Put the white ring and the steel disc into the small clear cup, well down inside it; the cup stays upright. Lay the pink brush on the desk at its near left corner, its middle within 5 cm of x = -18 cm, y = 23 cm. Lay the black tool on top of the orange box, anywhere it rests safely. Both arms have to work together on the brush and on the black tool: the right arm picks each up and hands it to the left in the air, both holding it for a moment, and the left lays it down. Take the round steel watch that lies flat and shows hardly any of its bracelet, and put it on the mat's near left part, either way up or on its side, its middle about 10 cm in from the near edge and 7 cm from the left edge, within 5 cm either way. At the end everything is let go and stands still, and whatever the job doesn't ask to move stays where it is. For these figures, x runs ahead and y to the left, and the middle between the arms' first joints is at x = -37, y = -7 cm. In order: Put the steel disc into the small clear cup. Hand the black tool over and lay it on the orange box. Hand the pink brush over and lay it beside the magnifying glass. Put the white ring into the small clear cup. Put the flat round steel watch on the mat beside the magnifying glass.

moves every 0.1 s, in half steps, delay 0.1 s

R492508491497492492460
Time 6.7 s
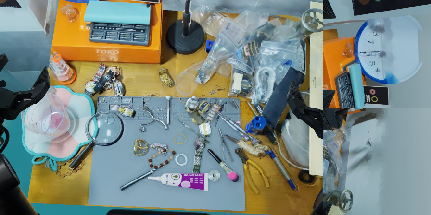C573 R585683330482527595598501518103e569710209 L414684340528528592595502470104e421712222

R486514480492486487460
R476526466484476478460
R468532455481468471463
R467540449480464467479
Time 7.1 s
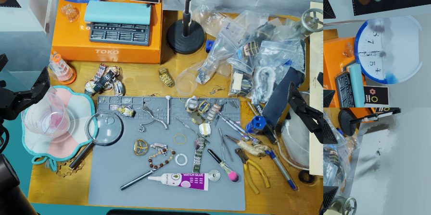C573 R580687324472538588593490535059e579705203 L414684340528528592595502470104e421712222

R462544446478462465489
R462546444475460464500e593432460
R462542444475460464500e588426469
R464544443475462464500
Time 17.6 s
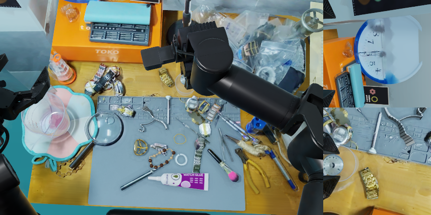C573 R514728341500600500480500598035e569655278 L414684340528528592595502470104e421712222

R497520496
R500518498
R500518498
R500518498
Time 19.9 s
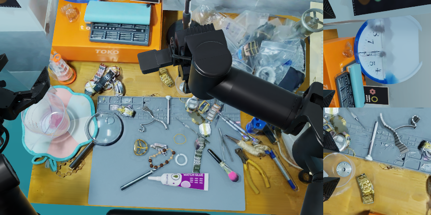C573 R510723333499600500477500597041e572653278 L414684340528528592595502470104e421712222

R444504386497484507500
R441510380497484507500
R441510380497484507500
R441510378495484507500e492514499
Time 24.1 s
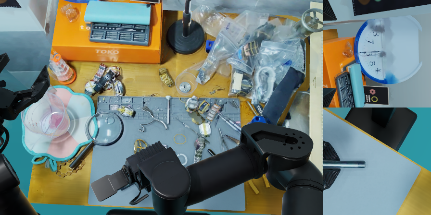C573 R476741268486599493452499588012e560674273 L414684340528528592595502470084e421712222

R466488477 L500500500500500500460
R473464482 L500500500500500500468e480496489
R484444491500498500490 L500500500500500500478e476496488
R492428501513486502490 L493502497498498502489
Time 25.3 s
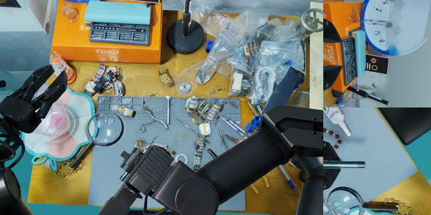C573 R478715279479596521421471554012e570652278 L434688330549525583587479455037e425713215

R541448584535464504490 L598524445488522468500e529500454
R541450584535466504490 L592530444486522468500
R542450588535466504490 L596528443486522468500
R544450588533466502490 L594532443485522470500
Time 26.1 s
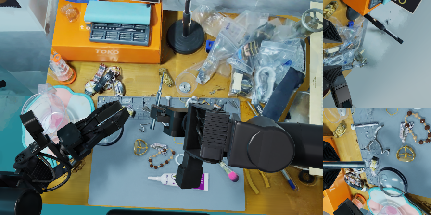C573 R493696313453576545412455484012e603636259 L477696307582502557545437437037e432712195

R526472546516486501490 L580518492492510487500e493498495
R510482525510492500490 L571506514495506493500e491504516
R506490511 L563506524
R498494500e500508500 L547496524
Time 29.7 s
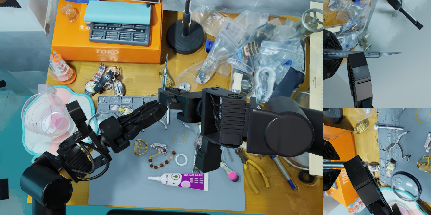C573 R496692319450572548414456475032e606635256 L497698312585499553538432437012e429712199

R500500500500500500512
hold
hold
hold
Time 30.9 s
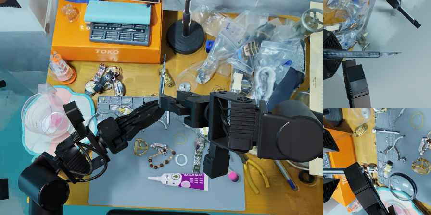C573 R501689314450573546413457475044e609634252 L493697311585498553538432437012e423711199

R532512472491484481500 L444508508491492520490
R538530475490482477500 L436494531491490528490e448496550
R542546473490482475500 L426488553490488534490e440496587
R543554468487480474500 L420484565489488540490
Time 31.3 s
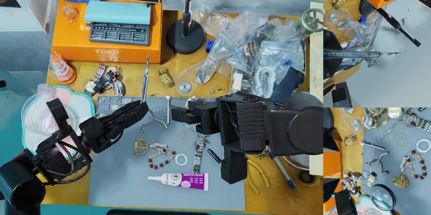C573 R509696307458584534411469466044e609631251 L481699315580520557554435447012e413709207

R541554469485478474500 L416482569489486540490
R541554469485480474500 L415474573490486538490e425460618
R543556466487480472500e480510526 L417476573490486538490e392430604
R543556464487478472500e478514528 L414490567487488541490
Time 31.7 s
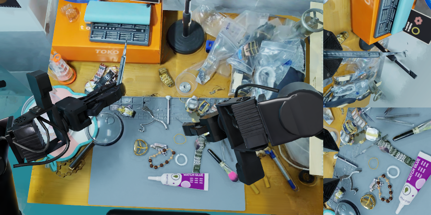C573 R519707300472594520413484454044e606631255 L464698328564547561576448461012e401703228

R538558463486478476500 L418490565487488541490
R541558465485480474500 L416488569487486541490
R543558464485480472500 L418488567485486541490e435386582
R537552465486482476500 L421494570485486541490e457390580
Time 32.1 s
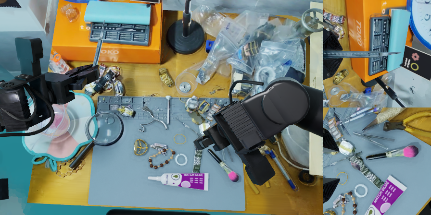C573 R528719293488599507419495442044e601633261 L448698340542570558591467474012e386685246

R533546470488484480500 L421500572487486543490
R525536478491488485500 L433502570488488539490
R517526483494490489500 L444504566488490535490
R509514492497494492500 L464504553490492524490e516442556
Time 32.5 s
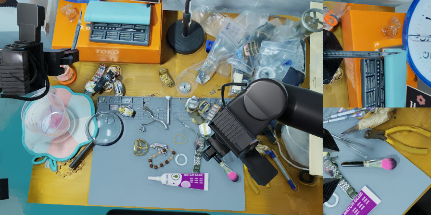C573 R533726288499600501424500435044e597634265 L432702353513585551599493485012e384669259

R502506498 L480502540495494517490e509448539
L484496523498496511490
L493494509
L500494502
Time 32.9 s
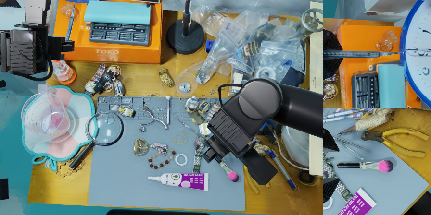C573 R533727288500600500425500434044e596634266 L429702358506587549599500488012e386663266

hold
hold
hold
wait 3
R502524498500502500482 L505518507
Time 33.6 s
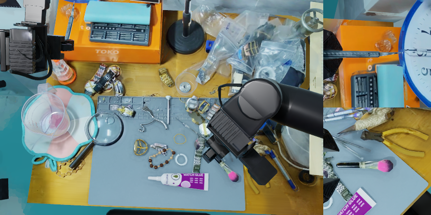C573 R533727287500600500425500434044e596635266 L430702358506587549599500488012e386663266

R501544496500502502482 L508532513
R498548490498502502486 L510536509
R498530490498502500494 L507522505
R497524494 L505518505e495498497
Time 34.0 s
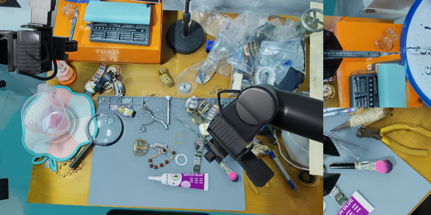C573 R534734287500600500424500435027e596639266 L431707359506587549599501488012e387664266

R498524498 L503518508e495496497
R498524498 L499516506
R498520498 L501512506
R498518498 L503512506
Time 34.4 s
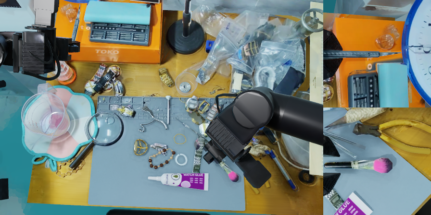C573 R534738287501600500424501435026e596641266 L432710361506587549599500488012e388664266

R498516498 L503514504
R498516498 L503514504
R498516498 L503516504
R500512498 L502512502
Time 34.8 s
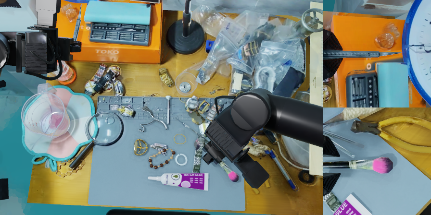C573 R534741287501600500424501435026e595643266 L432712362506587549599500488012e388665267

R500506498 L502506500
hold
hold
hold
R498500500500500502475 L500502500502500500519
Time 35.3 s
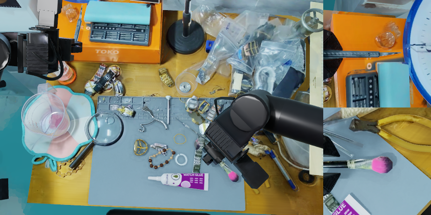C573 R533742286501600500424500435026e595643266 L432713362506587549599500488012e388665267

R498500500500500502475 L500502500502500500519
R500502500500500500483 L500502498500500500516
R500502498500500500490 L498498500500500500507
R500502498500500500490
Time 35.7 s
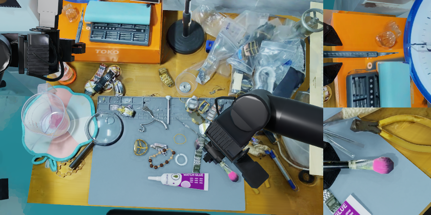C573 R533742287500600500424500435011e595643266 L433713362506587549599500488028e388666266

R500502498500500500490
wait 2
R500492498 L496478489500500500507
R500480498 L494458477500500500507
R500462502503502504490 L490432465502500502505
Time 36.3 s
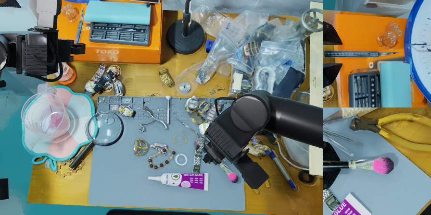C573 R533741286500600499424499435011e597642265 L432709359506587549599500488034e386664265

R501448508505504505490 L492420455
R500432510513510514490 L503436459505502495500
R496420513520516521490 L512458463506504489500e457478463
R487422518521518525490 L530482450510508476500e446492436
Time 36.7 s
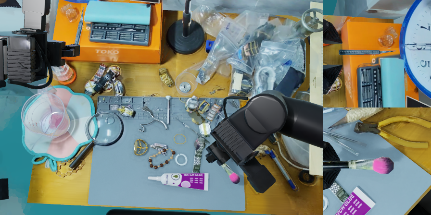C573 R533729286491599506419496441011e603639259 L434696350511585551599495486035e379661259

R476432528519518525490 L539492443515512467500
R460438541521520527490 L547510433516514463500
R450440551523522528490 L553522428514514463500
R440440555523522530490 L559530421512514463500
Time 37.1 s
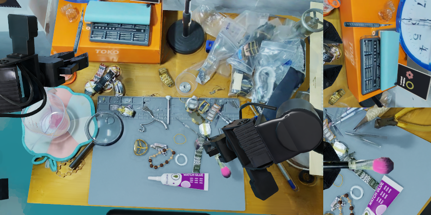C573 R527718292476595520413489451011e610637250 L444692342536572559593473475035e370659244

R438444555523522530490e513520480 L559534419512514463500
R436444556523522530490e509524484 L544544427507512472500
R462468529513512518490 L538544437503512481500e486474452
R462468527513510518490 L556542425506516475500e508572438
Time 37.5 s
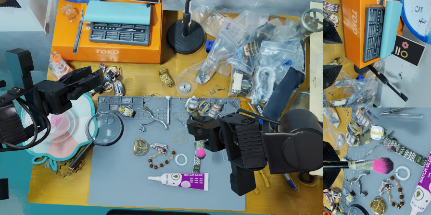C573 R514707304462584540410477463011e613641247 L456693330558552563581456462035e363654225

R447454548519518527490 L568532421509514460500
R438446553522522531490 L568528421510514454500
R439452547519520529490 L569520427510514454500
R442454540519518527490 L567518430511512456500
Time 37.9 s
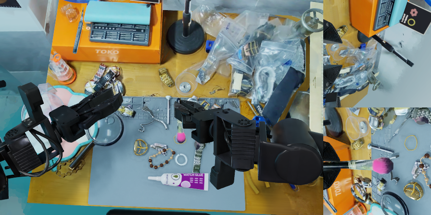C573 R503697315454568558411464472011e612644248 L470696315577525558560440447035e367670211

R456466530514512520490 L564514438511512460500
R465476520509508515490 L558514449510510464500
R482486513505504507490 L558510482506506477500e556572482
R494496501 L562504506502502487500e556568507
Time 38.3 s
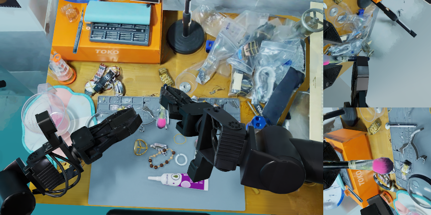C573 R496692320452558566414456475011e609648251 L483699305585502553540433438035e377685204

R500496500 L557492525503500493500
R500496502 L554492531
R500496502 L542494529
R500496502 L532492523
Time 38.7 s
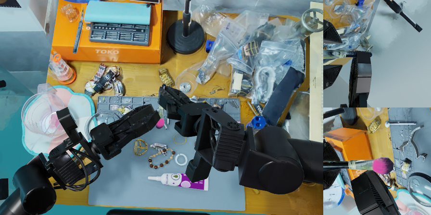C573 R496692320452558566414456475011e609648251 L493698310585499553539432437035e385694207

R500496502 L523498518
L518498513
L509500507
L505500503
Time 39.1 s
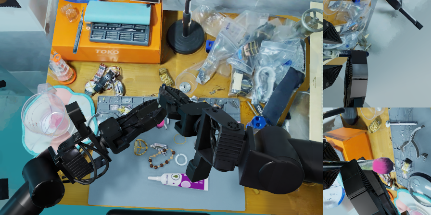C573 R496692320452558566414456475011e609648251 L496698312585499553538432437035e388697210

hold
hold
hold
hold
hold
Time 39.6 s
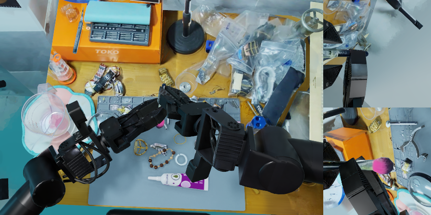C573 R496692320452558566414456475011e609648251 L497698312585499553538432437035e388698211

hold
hold
L500502500500500500465
L498502500500500500465
L498502500500500500474
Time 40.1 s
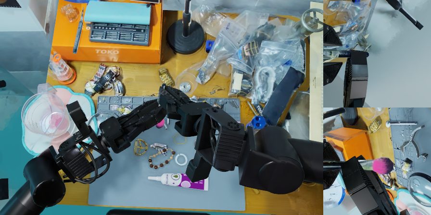C573 R496692320452558566414456475011e609648251 L497698313585499553539432437021e389698211

L500500500500500500486
L500500500500500500486
L500500500500500500486
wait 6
R500500500500500500537
R500500500500500500537
R500500500500500500532
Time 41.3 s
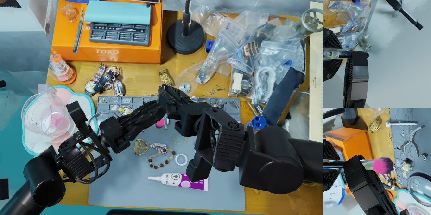C573 R496692320451558566414456475033e609648251 L497698313585499553539432437015e389698211

R500500500500500500514
hold
hold
hold
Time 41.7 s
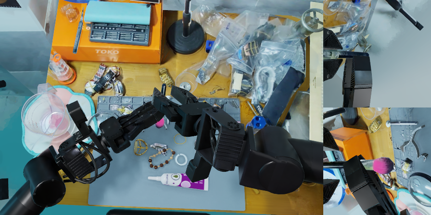C573 R496692320451558566414456475047e610648250 L497698313585499553539432437015e388698211

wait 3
R508492488
R516484477
R521486466 L477500486
R522492462499500496500 L457502473
R518504464492494489500 L443510463502508512490
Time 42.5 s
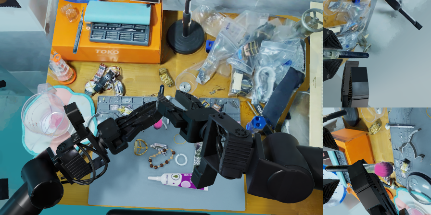C573 R500689314452558566413457475047e612646247 L493698310585498553538433437015e384693209

R513512469487486484500 L442516457504514522490
R516522475486484478500 L430516449509522531490
R516534473485482474500 L422522438510528537490
R511542470483480472500 L417526439509528541490e435380489
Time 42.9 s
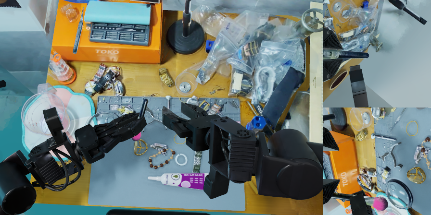C573 R502695307455572553411467469047e612642248 L479700301591512541540445427015e372677206

R511548468481478471500 L420528435509528541490e461404472
R511550468481478471500 L418528435509528541490
R511548468483480472500 L418528435509526539490
R510550466481480473500e461504545 L417522439510526537490
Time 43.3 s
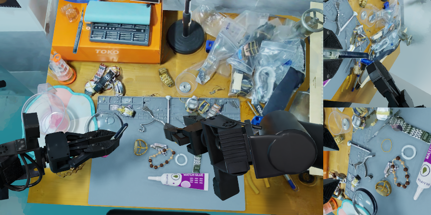C573 R505705299464586535411480458047e606640256 L463704288590536523537463414015e365661200

R510552464481478471500e456506548 L417520441510526537490
R508554464479478471500 L417520443511526539490
R510554462479478471500 L419518443510526537490
R510552466481480473500 L421526444510526537490
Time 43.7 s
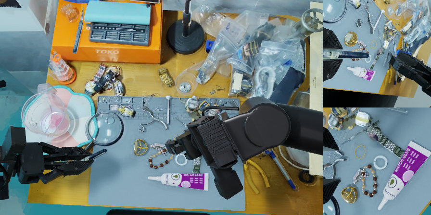C573 R507716291479596517416491447047e597640265 L445709275580559509526479406015e366657191

R512552465481480473500 L424534446511526539490e513484457
R511546470483482474500 L430544449511528539490e510484466
R508538474486484478500 L436550456513528538490
R507530481489488484500 L444560459510526535490
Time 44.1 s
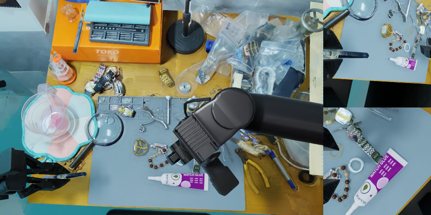C573 R509725285494600503423498437047e587640272 L430718266560580502509495401015e367653184

R507524485492490487500 L451564462508526533490
R505512491497494492500 L466554469504520526490
R502504498 L480542477501514516490
L494522487499508508490
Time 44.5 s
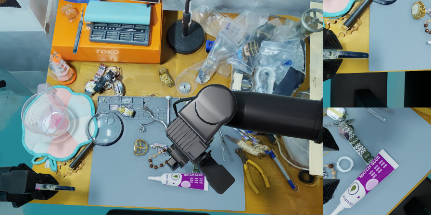C573 R510727283500600500426500433047e582641275 L422728261544590499495501400015e367649183

L499508494
hold
hold
hold
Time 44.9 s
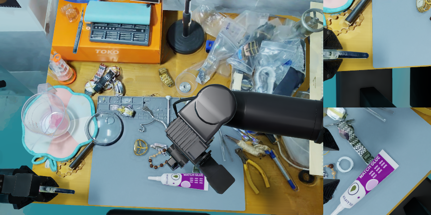C573 R510727283500600500426500433047e581641275 L421729260543590497494500400015e367648184

R500524500 L500518500
R500544500 L500530500
R499550492 L501532496
R497534492 L502520498
R497526494 L502518498
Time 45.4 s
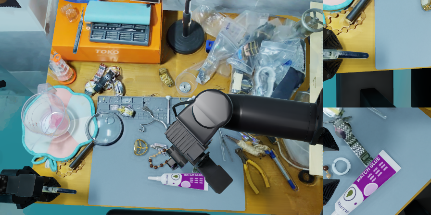C573 R510735284500600501426501433047e581645275 L422735260542590498494500400015e366648185

R497526496 L500518500
R499526496 L500518498
R499522494 L500514498
R499518496 L500512498
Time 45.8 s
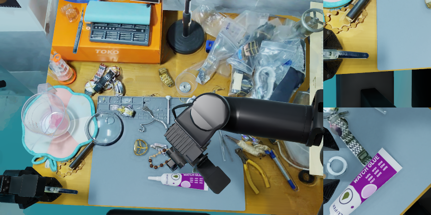C573 R510739284500600501426501433047e580647275 L422738261542591498494500400015e365648187

R499518496 L500512500
R499518496 L500512500
R497518494 L502512500
R497512496 L502508500
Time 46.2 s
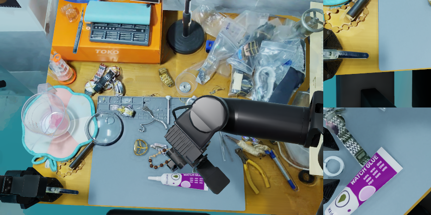C573 R510742284500600501426501433047e580649275 L422740261542590498494500400015e365648188

R499506496
R500504498
R500504498
R499502496
R499502496
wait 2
R500502498498502500460 L500500500502500498516
